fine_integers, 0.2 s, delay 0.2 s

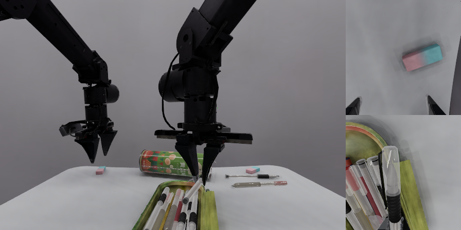R 299 -49 68, 0 1 -100, -39 -92 -1, 11. L 493 213 63, 8 -1 -100, 99 -15 8, 60. Camera -28 -8 190, 100 2 -3, 2 -100 -1
29860,-4889,6794,-30737,6173,85,1066,49341,21311,6286,23321,20132,872,6011

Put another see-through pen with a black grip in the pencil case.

28610,-2324,5988,-31374,2268,-19,0,53595,22714,4251,19710,23662,506,6018
